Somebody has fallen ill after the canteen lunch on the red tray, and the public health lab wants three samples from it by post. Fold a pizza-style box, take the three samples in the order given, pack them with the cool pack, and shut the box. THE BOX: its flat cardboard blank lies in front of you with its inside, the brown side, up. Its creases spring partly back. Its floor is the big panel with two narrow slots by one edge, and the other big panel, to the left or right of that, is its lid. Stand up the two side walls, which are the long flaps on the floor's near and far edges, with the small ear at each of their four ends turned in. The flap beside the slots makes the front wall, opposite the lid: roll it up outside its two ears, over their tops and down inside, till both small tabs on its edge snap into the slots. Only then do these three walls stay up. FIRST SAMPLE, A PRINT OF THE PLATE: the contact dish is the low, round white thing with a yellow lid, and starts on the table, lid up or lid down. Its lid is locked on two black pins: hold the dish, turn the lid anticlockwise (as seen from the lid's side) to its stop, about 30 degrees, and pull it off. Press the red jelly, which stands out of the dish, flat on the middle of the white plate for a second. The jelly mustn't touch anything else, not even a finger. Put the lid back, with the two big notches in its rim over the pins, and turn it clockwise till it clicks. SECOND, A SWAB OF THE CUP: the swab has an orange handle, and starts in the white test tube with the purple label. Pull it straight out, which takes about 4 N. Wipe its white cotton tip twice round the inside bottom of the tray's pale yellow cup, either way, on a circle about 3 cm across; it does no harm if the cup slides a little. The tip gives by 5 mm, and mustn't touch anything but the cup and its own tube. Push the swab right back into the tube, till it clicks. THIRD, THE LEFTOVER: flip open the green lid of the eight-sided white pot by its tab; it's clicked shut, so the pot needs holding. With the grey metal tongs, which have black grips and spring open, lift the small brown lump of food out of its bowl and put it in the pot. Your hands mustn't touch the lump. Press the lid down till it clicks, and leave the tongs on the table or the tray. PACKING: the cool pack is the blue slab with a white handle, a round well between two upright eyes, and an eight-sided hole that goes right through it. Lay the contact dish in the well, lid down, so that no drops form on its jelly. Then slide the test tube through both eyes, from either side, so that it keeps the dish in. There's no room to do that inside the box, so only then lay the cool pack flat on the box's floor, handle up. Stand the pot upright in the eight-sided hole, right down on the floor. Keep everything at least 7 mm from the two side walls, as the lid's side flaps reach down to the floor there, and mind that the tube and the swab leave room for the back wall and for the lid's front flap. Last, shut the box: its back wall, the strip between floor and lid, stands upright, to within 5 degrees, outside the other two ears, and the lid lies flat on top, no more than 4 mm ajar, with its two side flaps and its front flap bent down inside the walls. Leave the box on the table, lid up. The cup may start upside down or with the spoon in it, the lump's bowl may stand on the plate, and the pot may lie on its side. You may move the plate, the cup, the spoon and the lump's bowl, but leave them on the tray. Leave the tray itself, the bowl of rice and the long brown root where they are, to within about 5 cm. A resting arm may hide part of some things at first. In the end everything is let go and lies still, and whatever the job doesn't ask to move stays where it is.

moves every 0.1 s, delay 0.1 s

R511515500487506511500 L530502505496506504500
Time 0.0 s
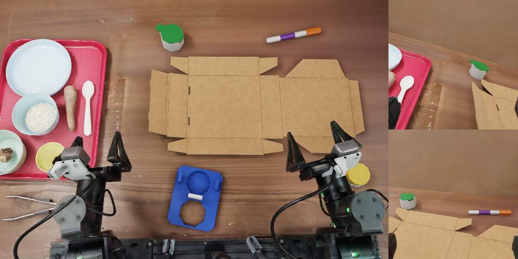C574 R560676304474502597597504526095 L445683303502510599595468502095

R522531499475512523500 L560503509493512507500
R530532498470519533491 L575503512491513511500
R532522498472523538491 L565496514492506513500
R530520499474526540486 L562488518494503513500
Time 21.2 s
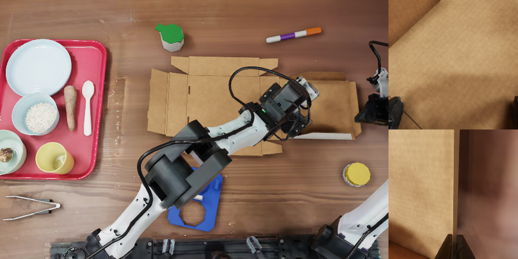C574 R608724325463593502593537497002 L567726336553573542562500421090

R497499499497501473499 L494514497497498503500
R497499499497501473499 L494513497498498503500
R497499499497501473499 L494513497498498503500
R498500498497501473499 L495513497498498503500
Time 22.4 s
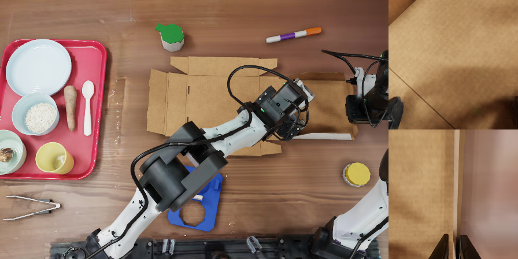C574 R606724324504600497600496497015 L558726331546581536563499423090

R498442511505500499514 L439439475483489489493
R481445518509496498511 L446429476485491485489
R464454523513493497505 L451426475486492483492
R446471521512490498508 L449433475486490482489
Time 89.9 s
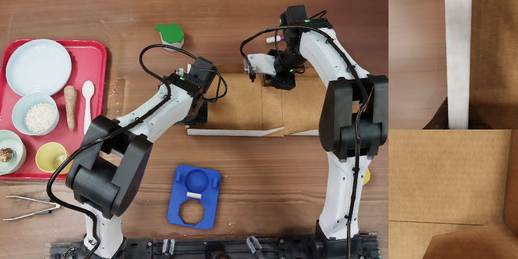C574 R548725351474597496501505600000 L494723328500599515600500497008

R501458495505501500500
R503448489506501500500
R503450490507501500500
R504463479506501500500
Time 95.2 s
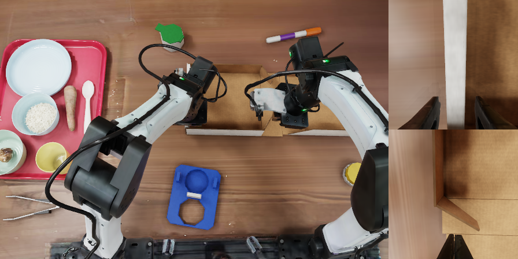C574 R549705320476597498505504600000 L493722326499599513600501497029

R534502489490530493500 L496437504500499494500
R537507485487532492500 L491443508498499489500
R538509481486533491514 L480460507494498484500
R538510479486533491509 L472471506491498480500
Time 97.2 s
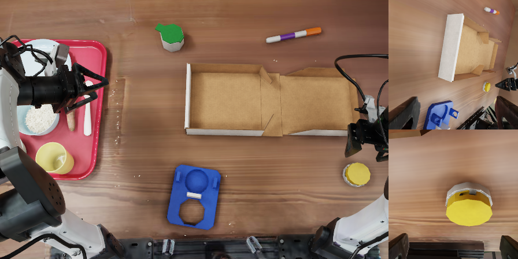C574 R602710295489593464598505483074 L445679330576558531556418515064

R505507495495506497500 L488481502514494485511
R503507496496503499500 L498486501509498490508
R503507496496502499500 L503490502507500494500
R502507496496502500500 L503493501505501496500
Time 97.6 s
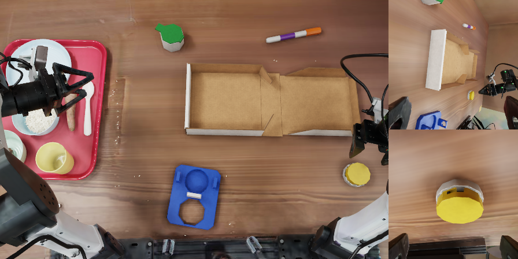C574 R604710295490592462597501476074 L440675330579544542545411509077

R502506496497502500500 L502494500503500497500
R501503497 L502495500503500497500
R501501499 L501496500
L501498500
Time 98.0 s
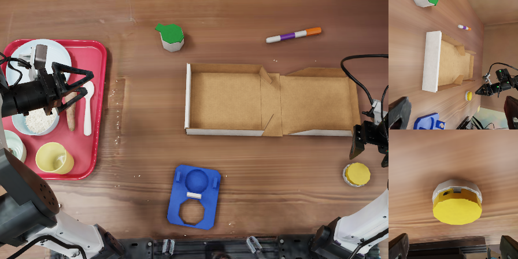C574 R604711294489591460597500474074 L441673331581541543543410506077

hold
hold
hold
hold
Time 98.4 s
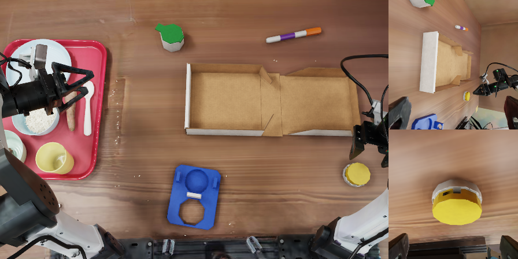C574 R604711294489591459597500474074 L441673331581540543541409506077

R499510495
R498520490
R495529482
R493531477497498502500
R493526480497498502500
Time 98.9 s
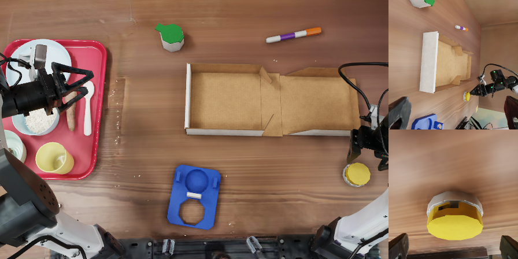C574 R605718292490592461596499473074 L441673331581540543541409506077

R494521484498498502500
R495513488498498501500
R496507491
R497504493
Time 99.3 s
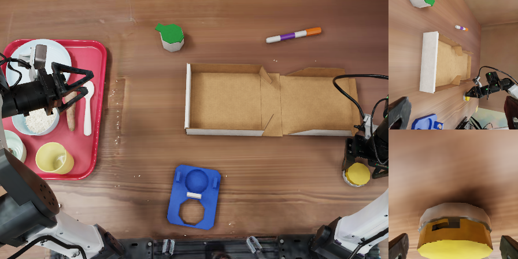C574 R604723289490591460596499473074 L441673331581540543541409506077

R497504494
R497504495499498501460
R496503495499498502460
R497502495499498502460
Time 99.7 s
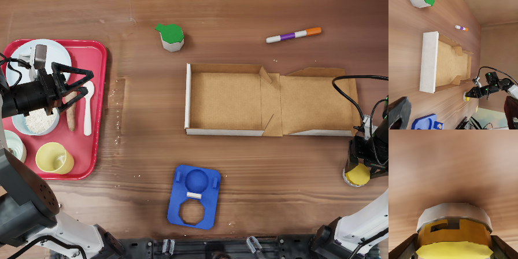C574 R604724288490591460596499473056 L441673331581540543541409506077

R497502496499499501460
R497502496499499501460
R497502496
R497502496
R496475496
R494449496
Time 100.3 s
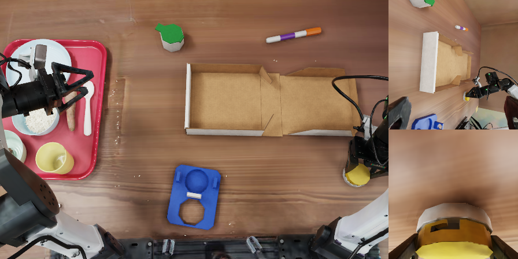C574 R603723288489590459597499474055 L441673331581540543541409506077

R477444510512496500490
R465451533529493497490
R443465536534489501490
R429477531533486507490
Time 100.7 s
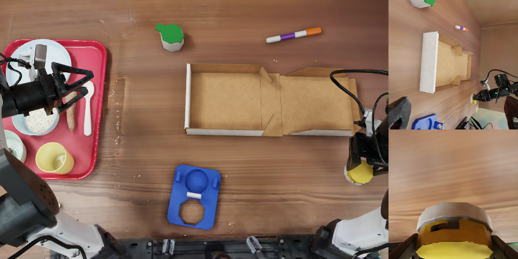C574 R595707291495596473599500484055 L441673331581540543541409506077

R426484526530484512490
R427484525528482514490
R429483523526480517490
R429482521524479519490
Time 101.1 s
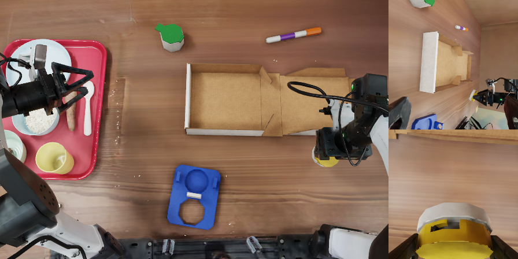C574 R576705298491600499599509506055 L441673331581540543541409506077

R429482519522477521490
R428481518521476522490
R427480516520475523490
R425478514520474525490
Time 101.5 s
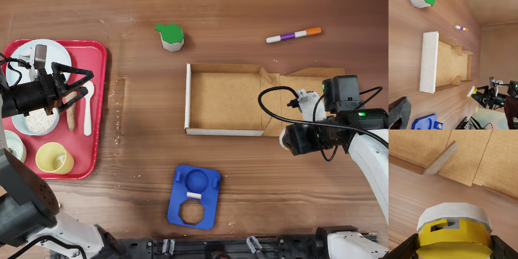C574 R556702307473594519593519532055 L441673331581540543541409506077

R423476514519474527490
R421476512518473528490
R419477511516474528490
R418481508513474528490
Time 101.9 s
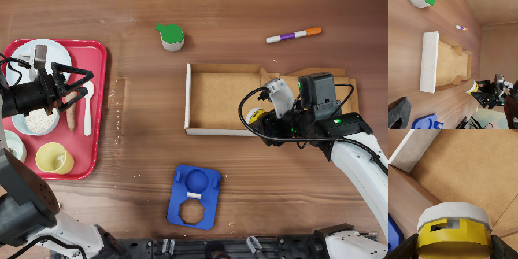C574 R534697317447578533575526560055 L441673331581540543541409506077

R417480506512475529490
R417480505512476529490
R417480503510476528490
R419481502509476526490
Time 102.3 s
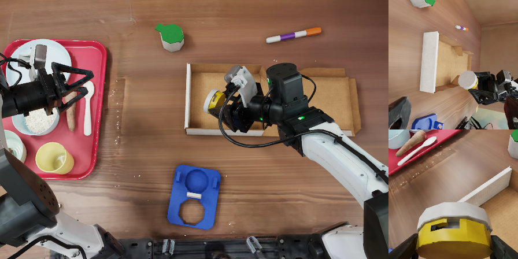C574 R508692326421552533551525583055 L441673331581540543541409506077

R419478506509476525490
R418469511513476525490
R419467511514473523490
R421470509514471521490
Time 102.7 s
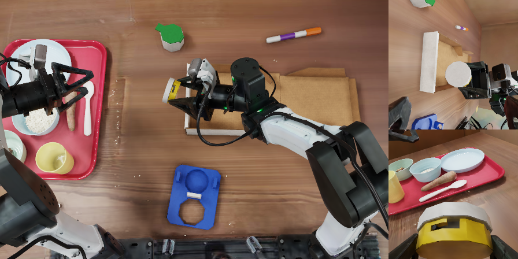C574 R480689334404522519523517596055 L441673331581540543541409506077

R424471508515469519490
R427471506516468518490
R452475497511475513490
R476480488506483507490
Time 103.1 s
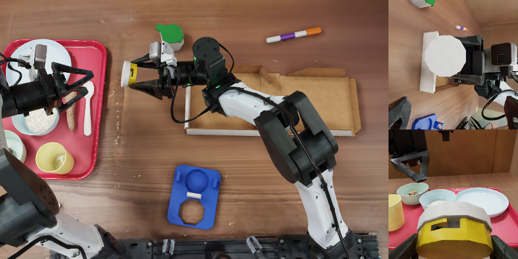C574 R457685341400503496496502600055 L441673331581540543541409506077

R491482485502489503490
R493481489502492503490
R494483491502494503490
R494484492502495503490
